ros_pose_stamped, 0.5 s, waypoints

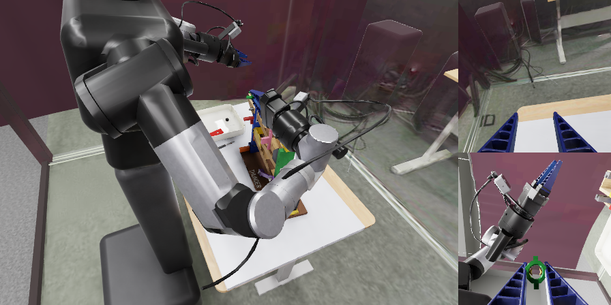R 309 -2 360, -3 100 0, 18 1 -98, 21. L 421 270 324, 92 5 -39, -2 -98 -19, 40. Camera -19 -605 821, 26 64 -72, 92 -38 0
right_pose: {position: {x: 0.3093, y: -0.0021, z: 0.3604}, orientation: {x: -0.701, y: -0.076, z: -0.052, w: 0.707}}
right_gripper: {position: 0.0206}
left_pose: {position: {x: 0.4210, y: 0.2696, z: 0.3241}, orientation: {x: -0.832, y: 0.062, z: -0.547, w: 0.071}}
left_gripper: {position: 0.0401}

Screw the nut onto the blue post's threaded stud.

right_pose: {position: {x: 0.3094, y: -0.0013, z: 0.3598}, orientation: {x: -0.701, y: -0.076, z: -0.052, w: 0.707}}
right_gripper: {position: 0.0000}
left_pose: {position: {x: 0.4171, y: 0.2604, z: 0.3491}, orientation: {x: -0.726, y: 0.054, z: -0.683, w: 0.063}}
left_gripper: {position: 0.0404}
